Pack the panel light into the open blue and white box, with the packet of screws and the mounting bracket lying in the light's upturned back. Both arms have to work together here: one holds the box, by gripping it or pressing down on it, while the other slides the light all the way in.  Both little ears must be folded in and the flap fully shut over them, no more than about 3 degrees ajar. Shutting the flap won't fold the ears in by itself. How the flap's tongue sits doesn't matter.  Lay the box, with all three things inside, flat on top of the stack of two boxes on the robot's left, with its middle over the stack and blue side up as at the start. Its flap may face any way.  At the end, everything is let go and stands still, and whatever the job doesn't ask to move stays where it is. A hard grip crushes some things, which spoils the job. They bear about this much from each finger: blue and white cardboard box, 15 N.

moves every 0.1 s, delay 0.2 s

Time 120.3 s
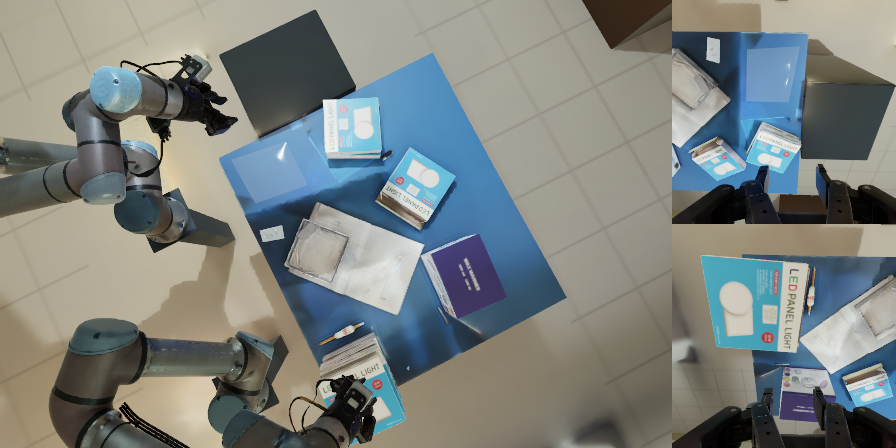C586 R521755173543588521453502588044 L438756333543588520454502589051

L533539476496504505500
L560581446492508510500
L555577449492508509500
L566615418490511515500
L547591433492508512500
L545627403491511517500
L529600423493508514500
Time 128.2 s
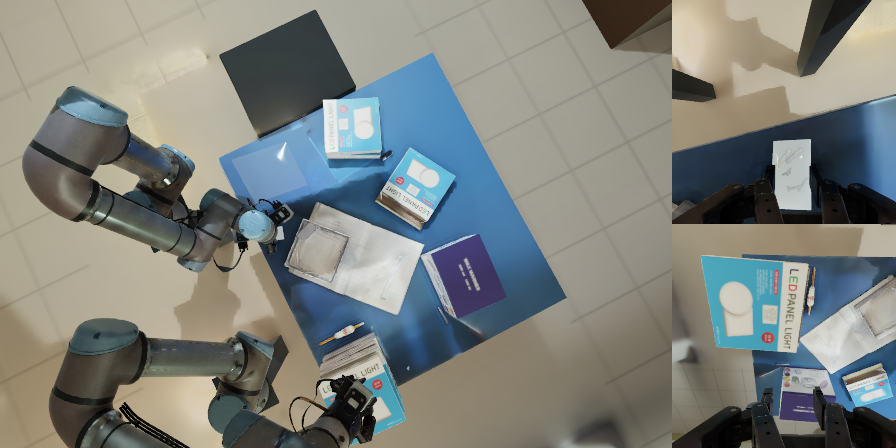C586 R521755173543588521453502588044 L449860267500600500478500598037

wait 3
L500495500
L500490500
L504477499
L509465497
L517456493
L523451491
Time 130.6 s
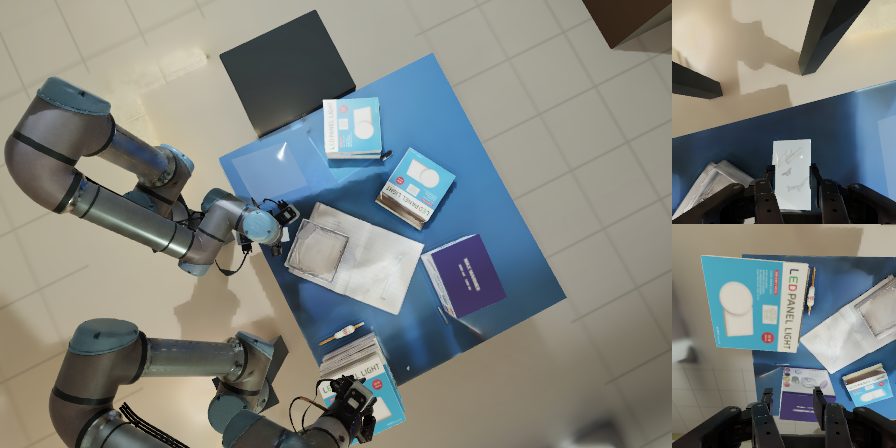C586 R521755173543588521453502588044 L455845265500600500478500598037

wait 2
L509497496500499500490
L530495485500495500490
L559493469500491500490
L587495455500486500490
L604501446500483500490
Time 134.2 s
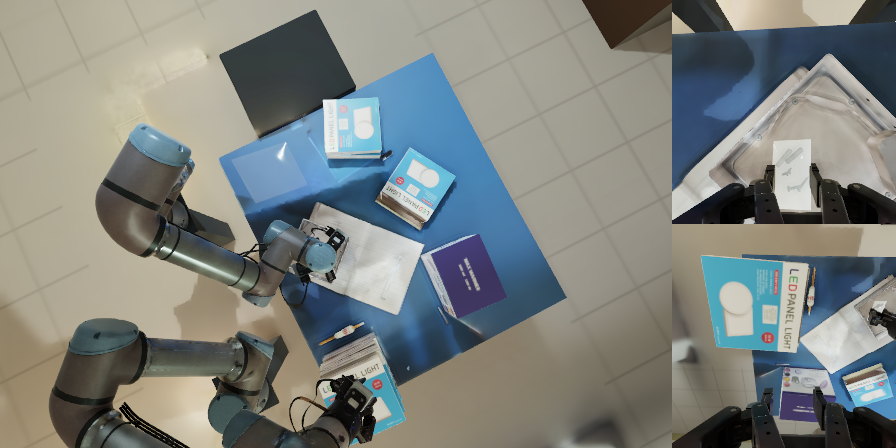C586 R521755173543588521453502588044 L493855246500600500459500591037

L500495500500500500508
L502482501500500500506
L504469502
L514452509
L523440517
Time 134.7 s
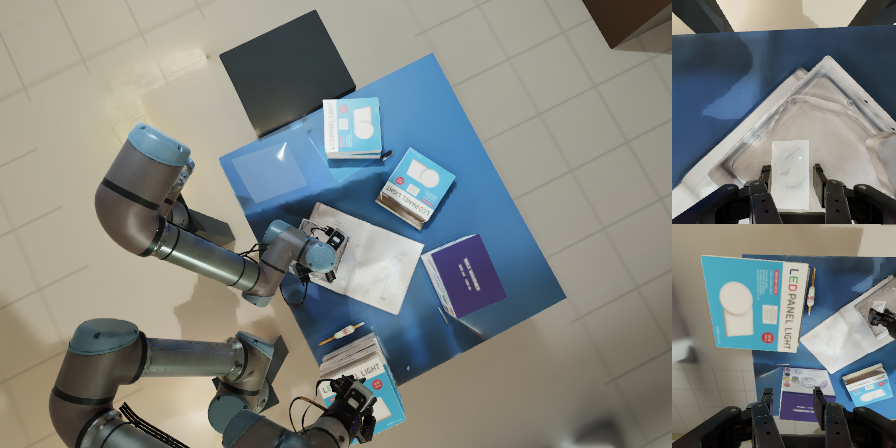C586 R521755173543588521453502588044 L492854246500600500458500591045

L529436522
L532436525
L525451520
L517466514
L510480508
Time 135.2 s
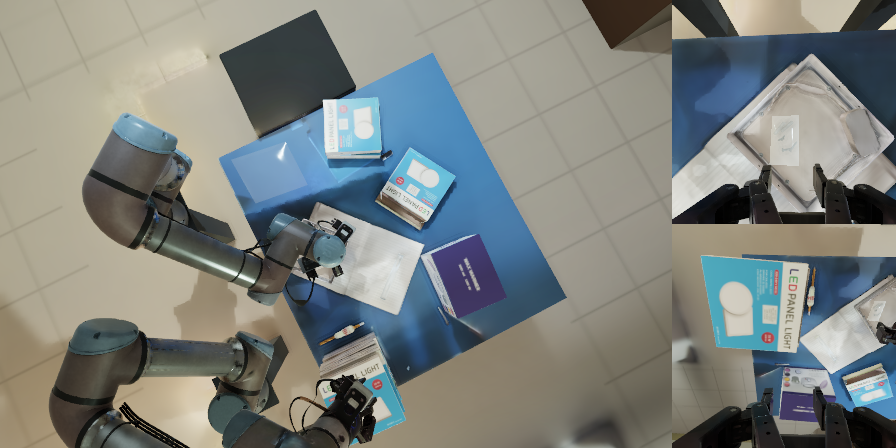C586 R521755173543588521453502588044 L499838251500600500458500591045

L505489504
L503494501
hold
L499501499
L498503498
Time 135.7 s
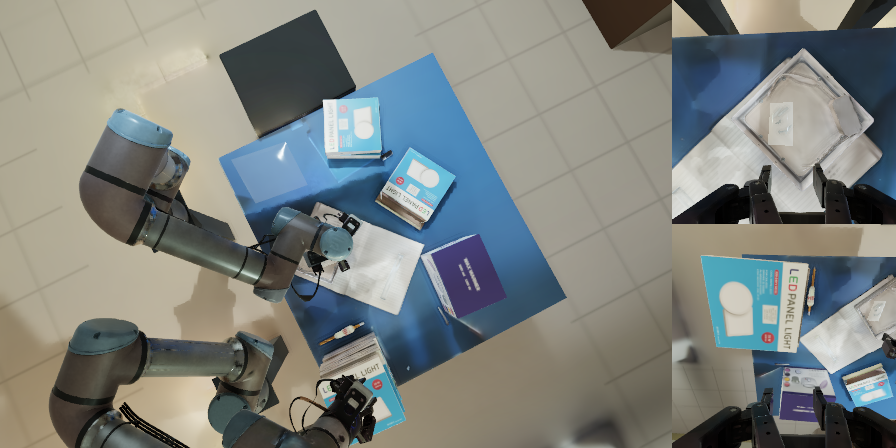C586 R521755173543588521453502588044 L502831254500600500458500591045

L498504499
L498504499
L498504499
L499502499
hold
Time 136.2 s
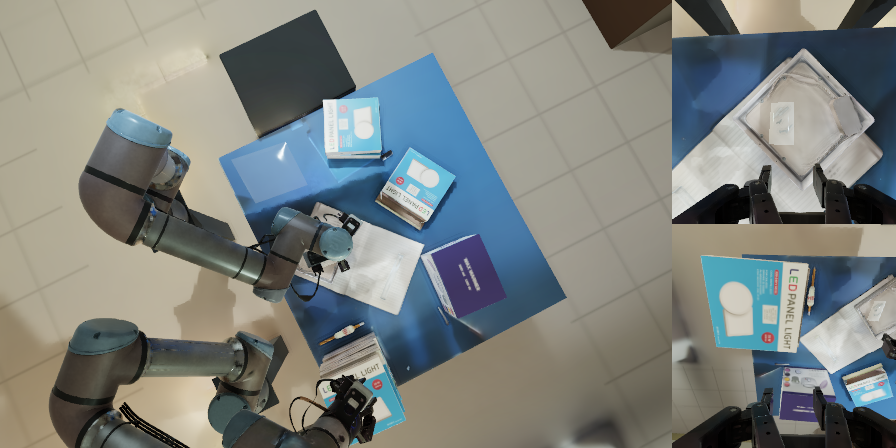C586 R521755173543588521453502588044 L502831254500600500458500591045

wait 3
L503500501
L510499502499497501500
L522497504497493502500
L536495507495488503500
L551494511494482504500
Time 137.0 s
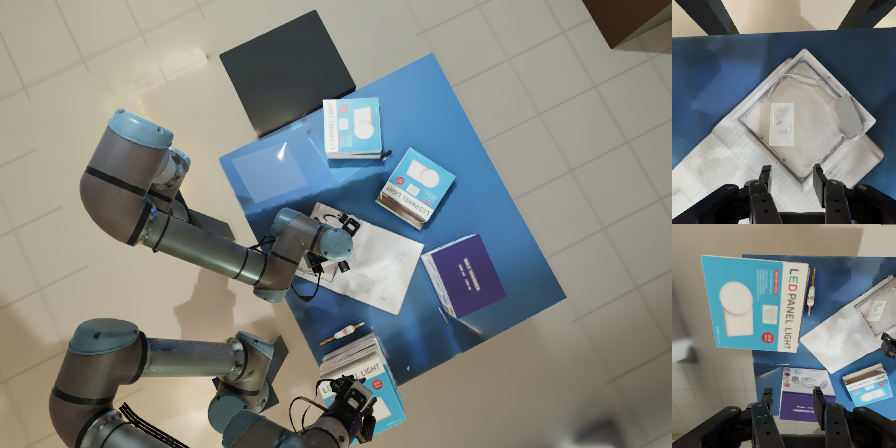C586 R521755173543588521453502588044 L503832254500600500458500591045

L565494517492477505500
L576494525491473506500
L585496534489469506500
L591498545488467507500
L594501556487464508500
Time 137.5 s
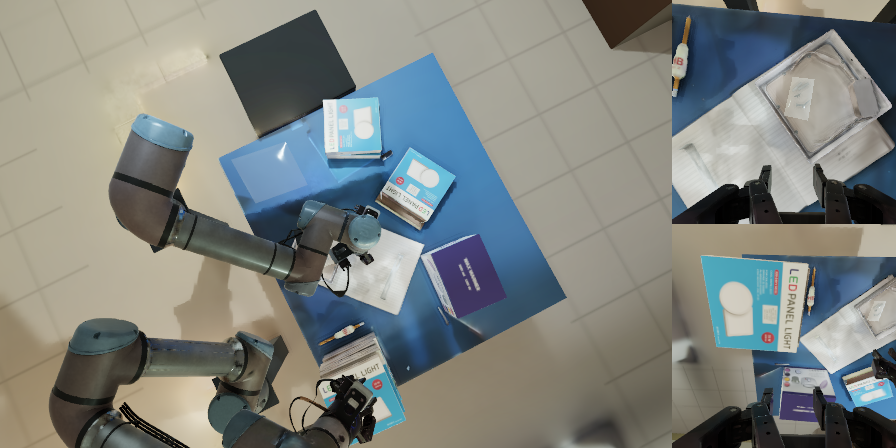C586 R521755173543588521453502588044 L518830257496600493441503581045

L594505566486463508500
L590508576486462508500
L584511584485461508500
L576514591485462508500
L566516594485463508500
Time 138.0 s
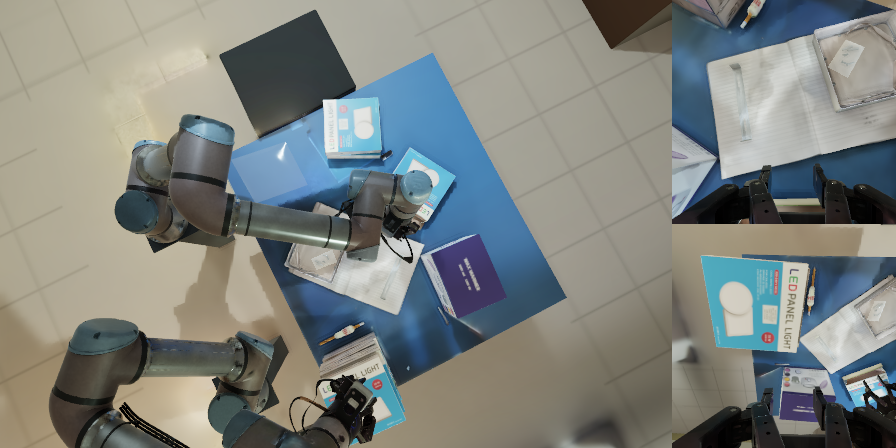C586 R521755173543588521453502588044 L546831274493597478416506553045

L555517594486465508500
L545517591487468507500
L534517584488471507500
L525515575490476505500
L518513561491480504500
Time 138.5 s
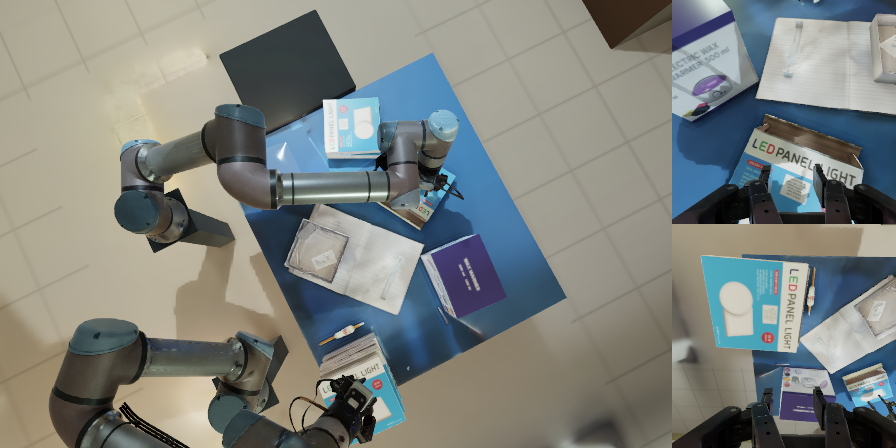C586 R521755173543588521453502588044 L566836301497592461402504517045

L511509545494486503500
L507506529496491502500
L504503517498495501500
L502501509499497500500
L501500505
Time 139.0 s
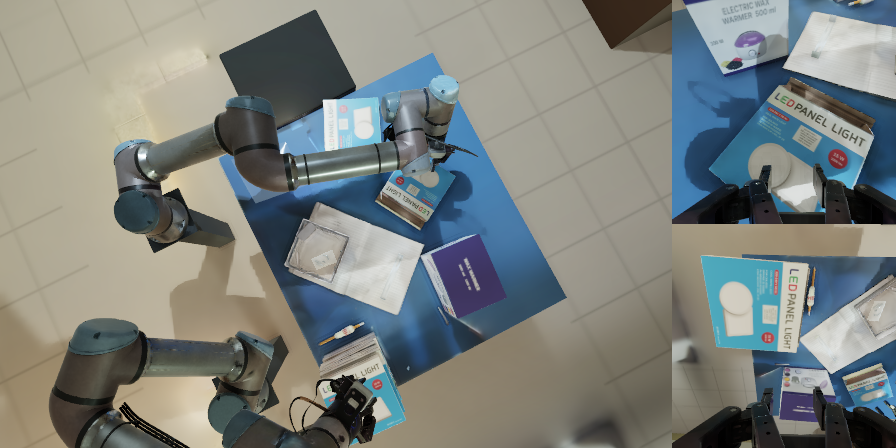C586 R521755173543588521453502588044 L571840318501589454400500498045

L501499503
hold
hold
hold
hold
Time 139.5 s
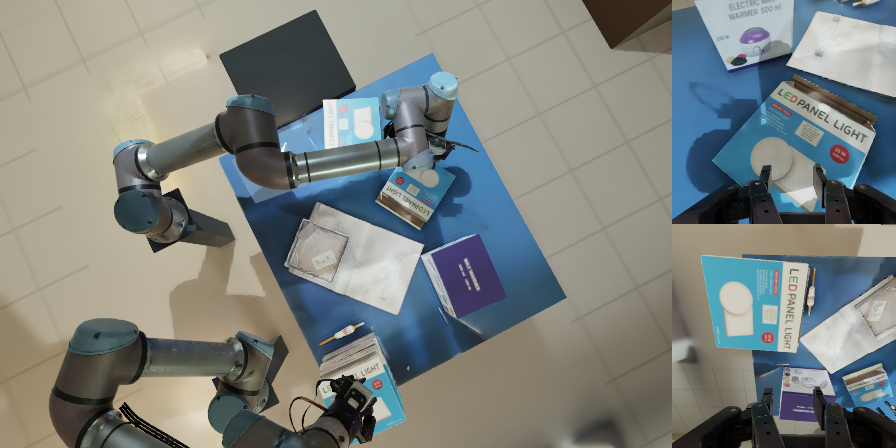C586 R521755173543588521453502588044 L571840320502588453400500496045

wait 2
R503501501
R511505503499498501500
R524512507498495502500
R539522513497491504500
R554533523496487506500
R567546535495484507500
R576562550494481508500
R581579567492479508500
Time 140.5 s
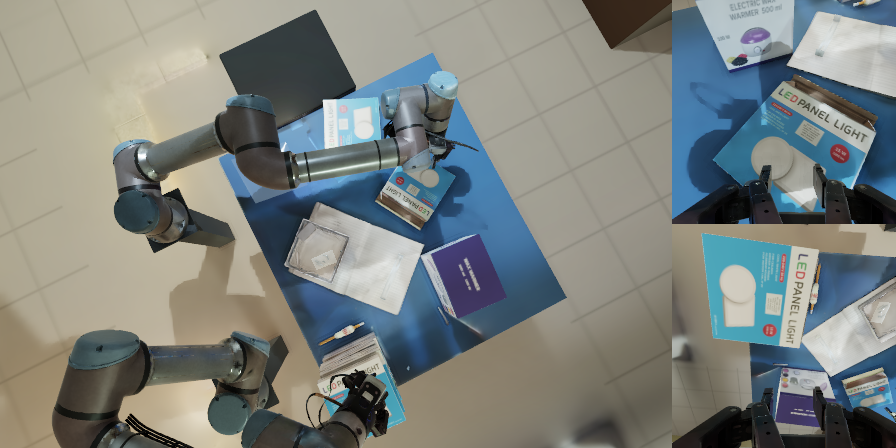C586 R529760175539589522447502585044 L571840320502588453400500496045

R562566557494483506500
R559579571493482506500
R553593585492481506500
R540577570493484505500
R536593584492482505500
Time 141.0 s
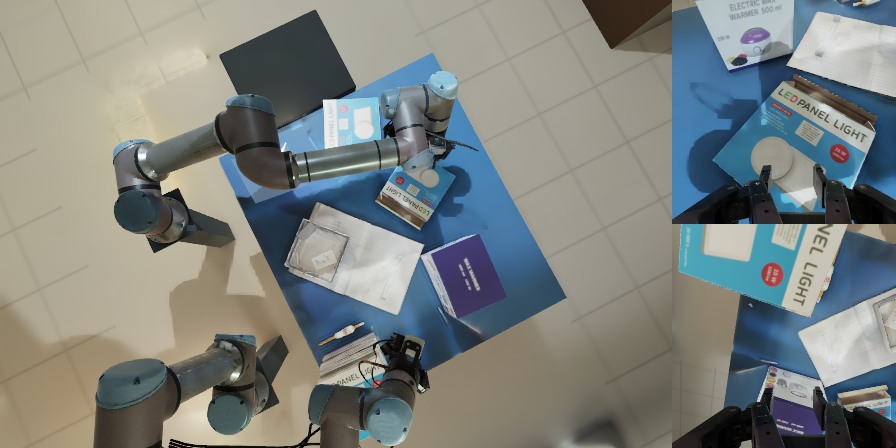C586 R550780192528593522432503573044 L571840320502588453400500496045

R527606595491481505500
R518587578493485504500
R510599587492484504500
R500605589492484503500
R497584571493487502500
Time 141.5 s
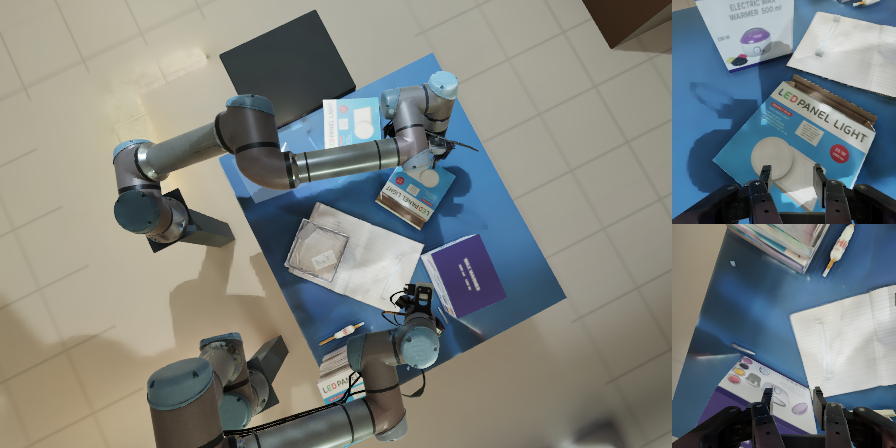C586 R561808217519596519419504559044 L571840320502588453400500496045

R490588572493487502500
R485584567493487502500
R482579561494488501500
R484565549495490501500
R488545533497494500500
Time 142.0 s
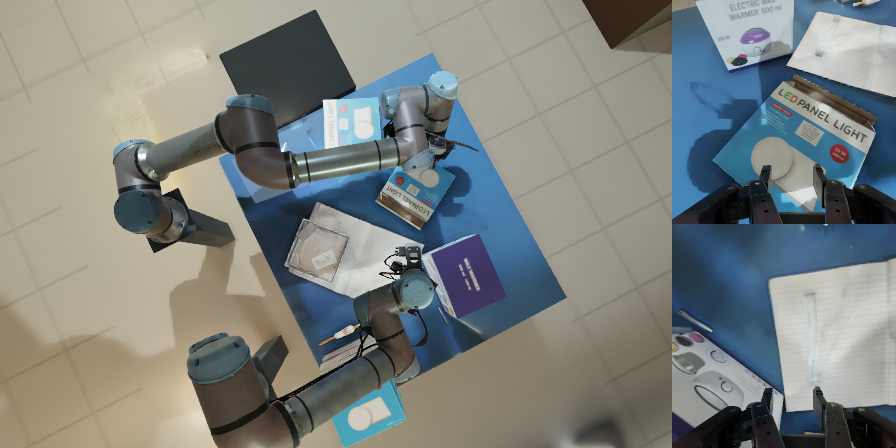C586 R560834240514598514412506546044 L571840320502588453400500496045

R492527519498496500500
R496514510
R498507505
R499503503
R500502502
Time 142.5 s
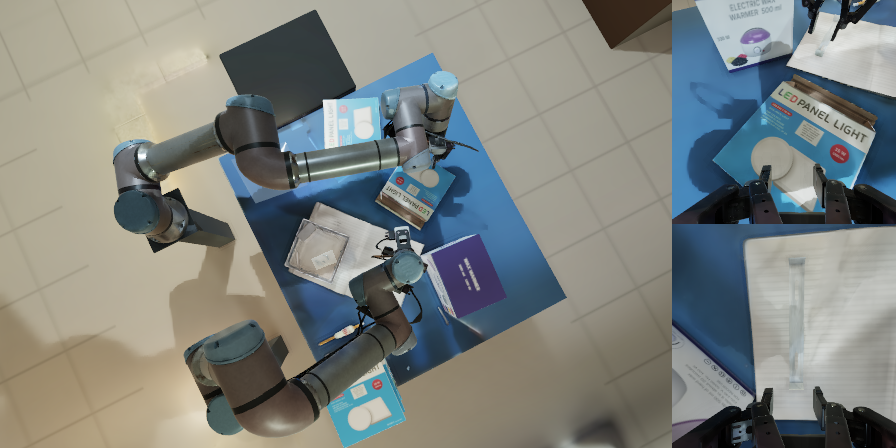C586 R556847249513599511409507540044 L571840320502588453400500496045

hold
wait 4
R500509500
R500527501
R500536502500499500500
R499533501
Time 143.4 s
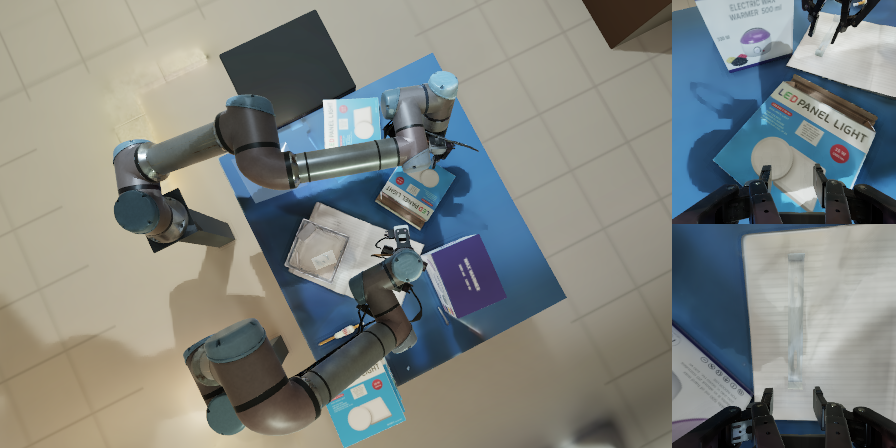C586 R556849250513599511408507539044 L571840320502588453400500496045

R498524501
R498514500
R498508500
R499504500
hold
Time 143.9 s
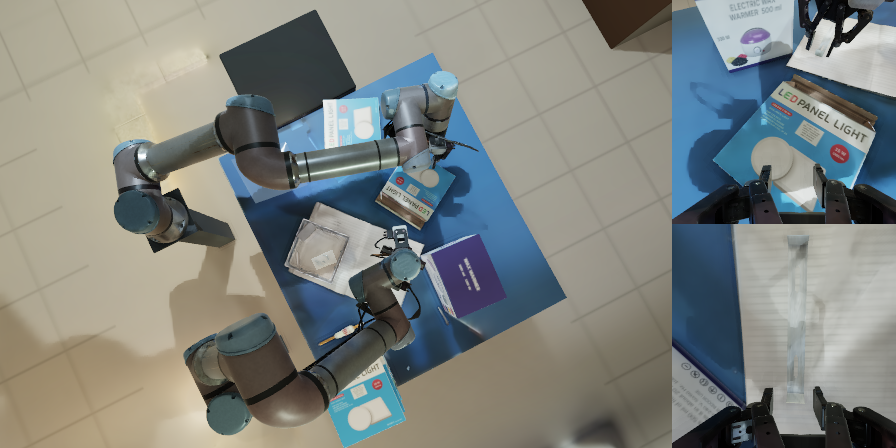C586 R556857251513599511408508539044 L571840320502588453400500496045

hold
R500497500
R500497500
R500497500
R500497500
R501497500
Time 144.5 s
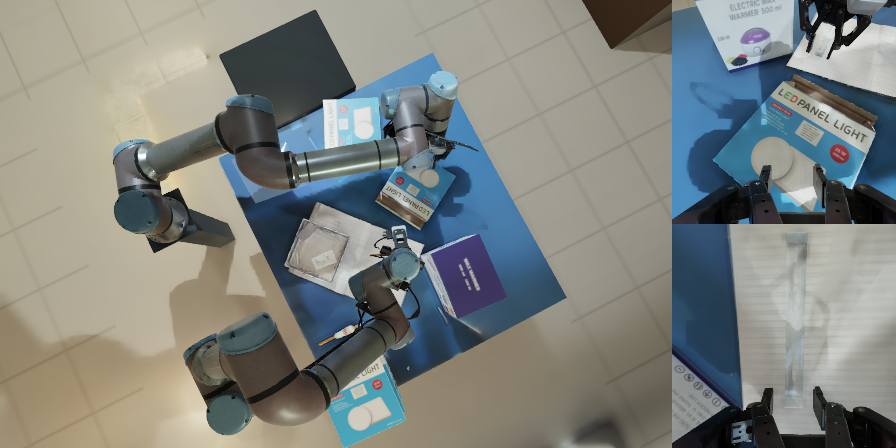C586 R556858250512599511408507539044 L571840320502588453400500496045

R501497500
hold
hold
hold
hold
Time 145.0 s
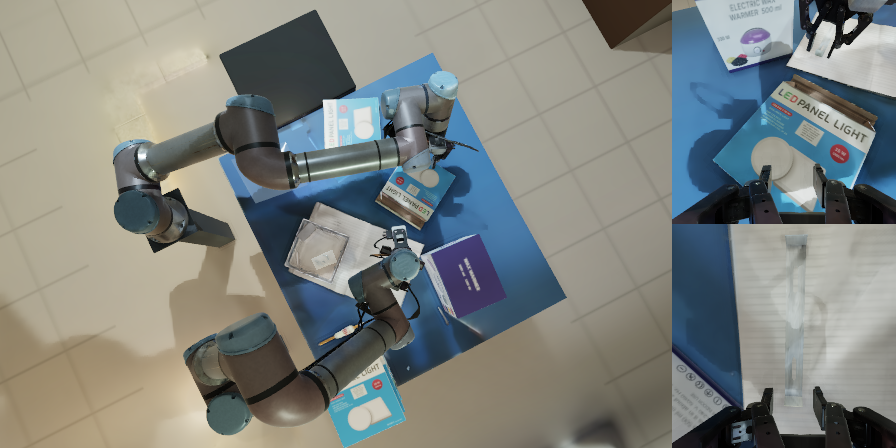C586 R556857250512599511408507539044 L571840320502588453400500496045

R500501500500500500460
R500501500500500500460
R500501500500500500460
hold
R500501500500500500464
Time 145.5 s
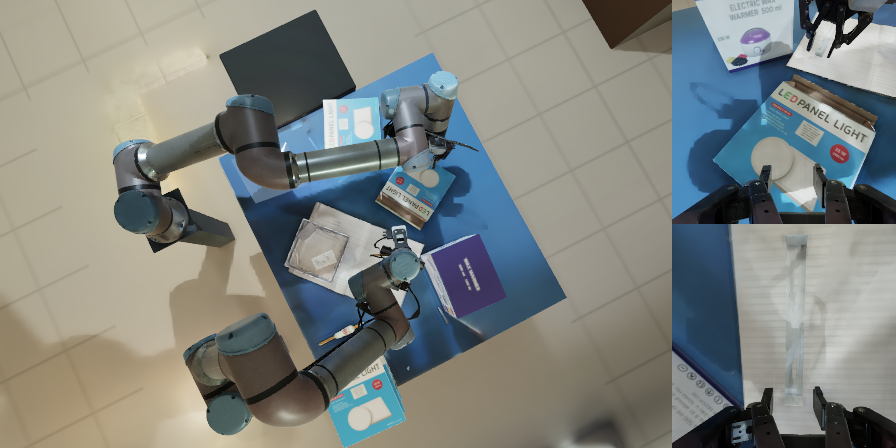C586 R556857251513599511408507539040 L571840320502588453400500496045

R500501500500500500479
R500501500500500501481
R500501500500500501481
R500501500500500501481
hold
hold
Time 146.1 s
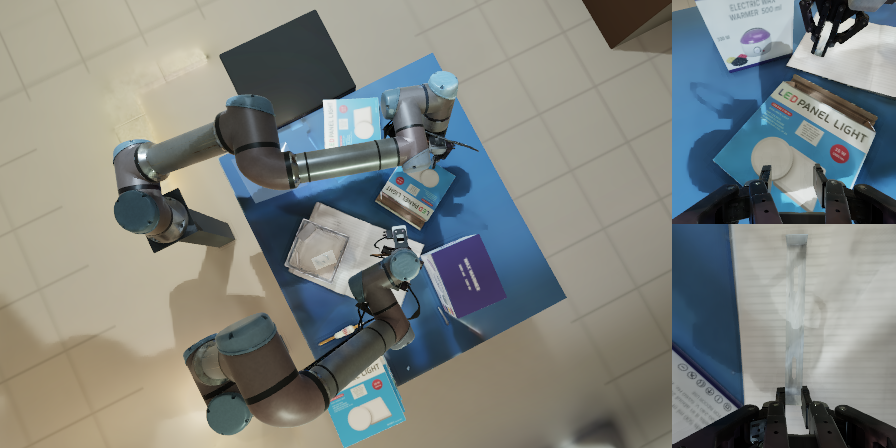C586 R556857251513599512408507539019 L571840320502588453400500496045

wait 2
R500495500
R499490500
R494479501
R488467502
R483461504
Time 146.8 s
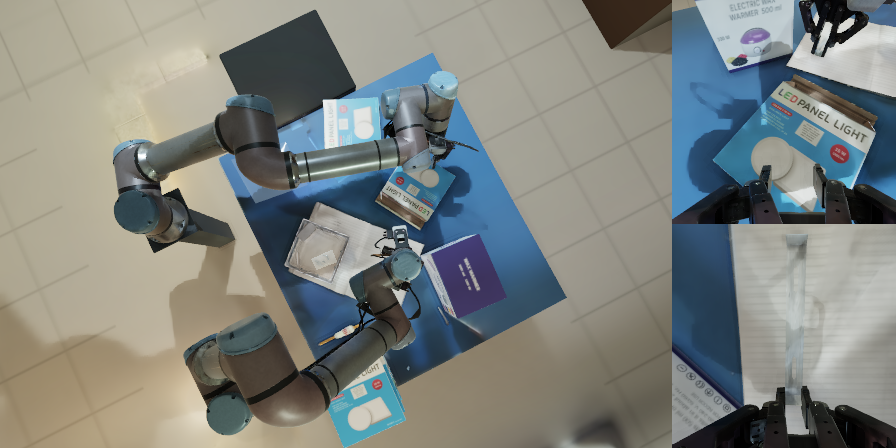C586 R556857250511599511408506539019 L571840320502588453400500496045

R478459505
R482468503
R486478502
R491487501
R495493501
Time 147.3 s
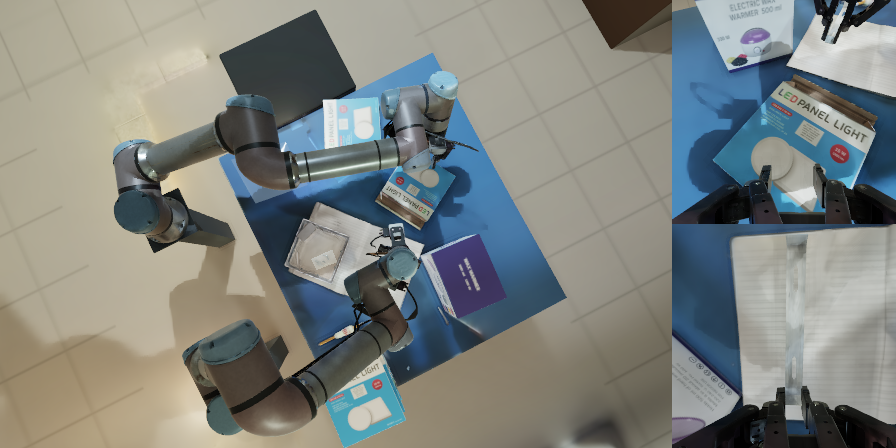C586 R552847251512599512408506539019 L571840320502588453400500496045

R497496501
R498498501
hold
hold
hold
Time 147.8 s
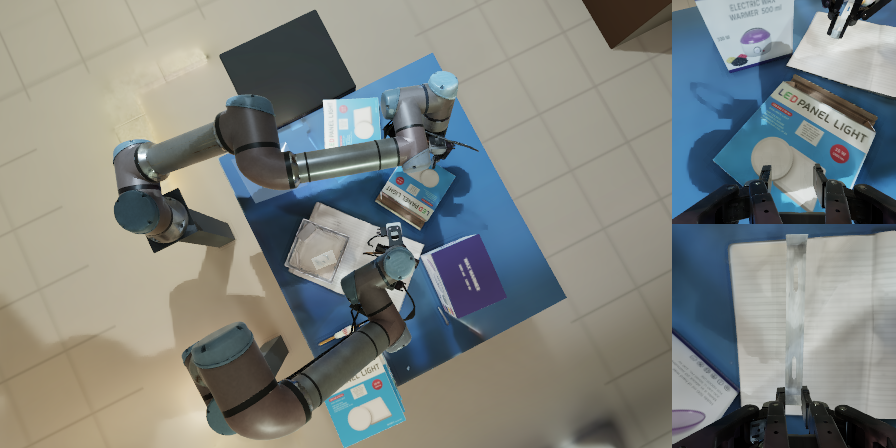C586 R550844252512599512408507539019 L571840320502588453400500496045

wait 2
R499501500
R493501503500504500490
R483501506500508501490
R471500510501513501490
R459499513501518502490
R449499515501522502490
R440500516501526502490
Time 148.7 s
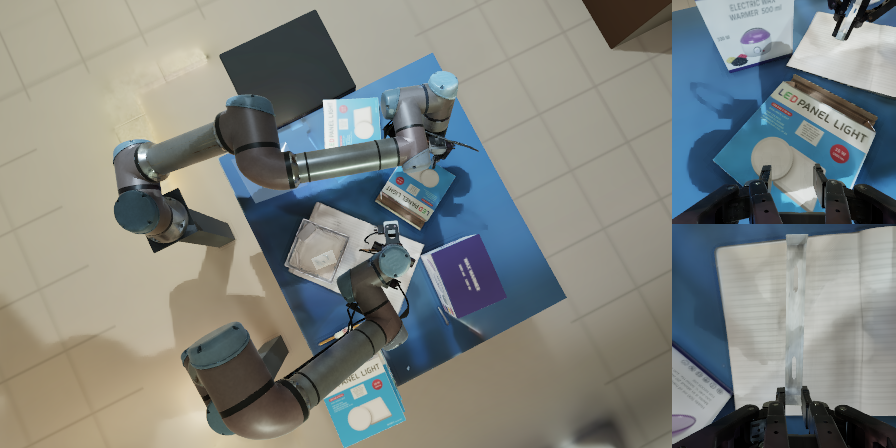C586 R546845253512599511410506544019 L571840320502588453400500496045

R434500516502529502490
R430500515502531502490
R428500513502532502490
R429501510502532502490
R432501507502531502490
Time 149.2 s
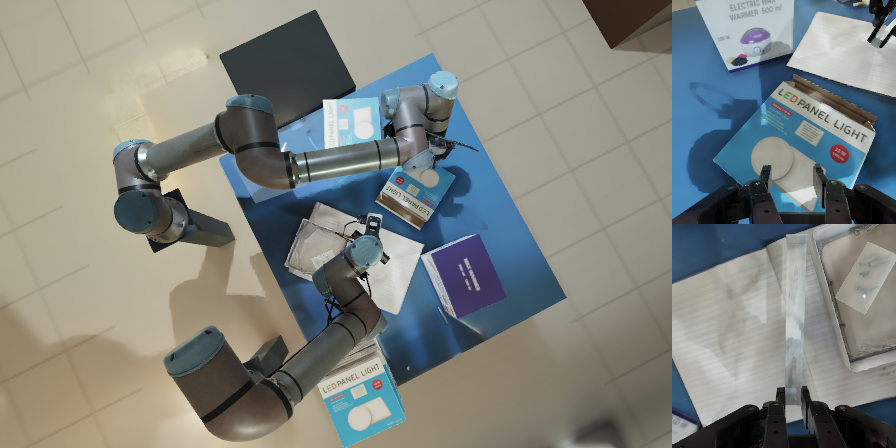C586 R528845258513599509425504567019 L571840320502588453400500496045

R437501505502528501490
R445501502502525501490
R454501501502520500490
R467500500501515500490
R478500500501510500490
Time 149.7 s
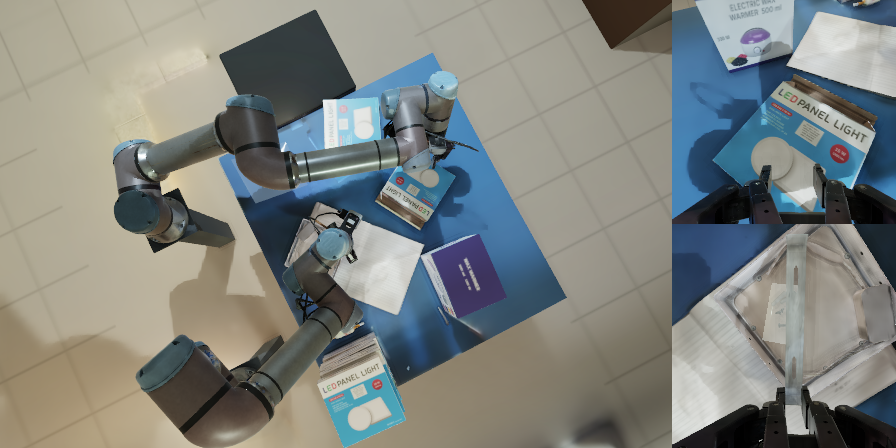C586 R509845260514599507449501586019 L571840320502588453400500496045

R488500500500506500490
R494500500
R497500500
hold
hold
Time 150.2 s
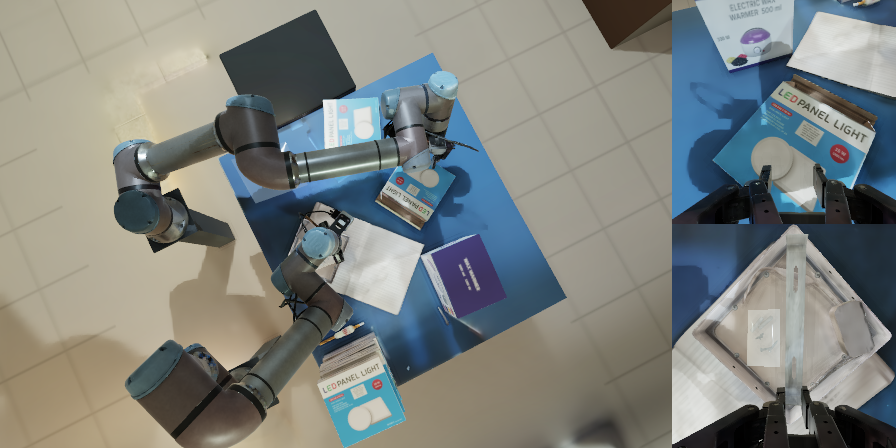C586 R502845260514599506459500591019 L571840320502588453400500496045

hold
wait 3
R501508499
R501523498
R501531497
R501529497
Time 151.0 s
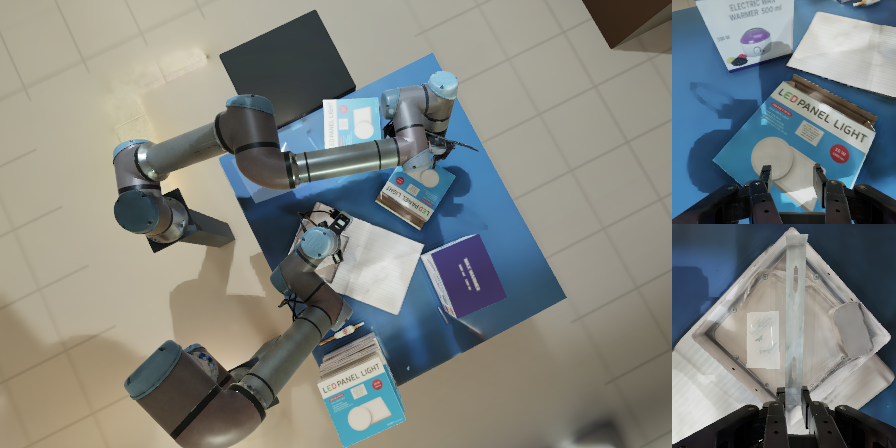C586 R502846260514599506459500591019 L571840320502588453400500496045

R501521497
R501513498
R501507499
R501504500
R500503500
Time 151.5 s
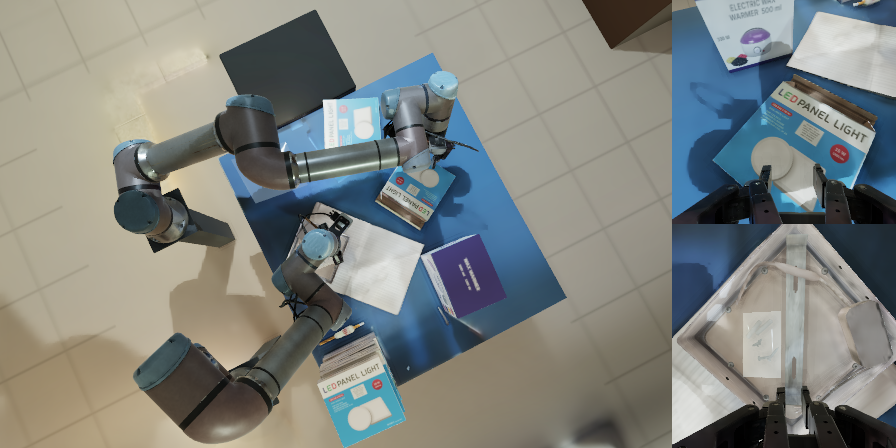C586 R502852259515599506459501591019 L571840320502588453400500496045

hold
hold
hold
hold
hold
